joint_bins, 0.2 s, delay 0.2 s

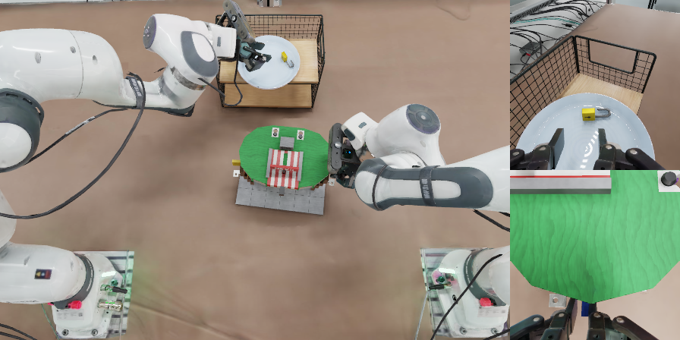R joints 19 -7 35 -157 40 162 -65, 272 -172 124, 6 28 -96, 99 -13 3, 14. L joints -3 31 -42 -108 -57 175 88, 589 24 228, 33 -70 -64, -91 -43 0, 36. Camera -41 28 1065, 32 2 -95, -1 -100 -3

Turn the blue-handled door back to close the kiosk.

128 127 133 126 129 133 143 45 128 128 128 128 128 128 128 110
